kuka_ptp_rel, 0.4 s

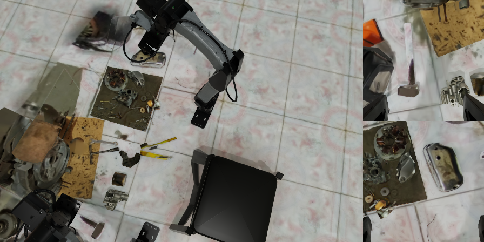R joints -14 78 99 -86 -5 -10, 271 -379 291, 43 -1 -90, -4 -100 0, 98. L joints -14 77 89 -84 -6 -12, 259 280 248, 32 2 -95, -2 -100 -3, 71. Camera -60 79 1076, 12 -27 -96, -91 -41 0

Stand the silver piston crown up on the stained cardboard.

L: PTP_REL {A1 -18.95, A2 13.59, A3 0.48, A4 -3.19, A5 -0.40, A6 -24.95}
L: GRIP(70.0)
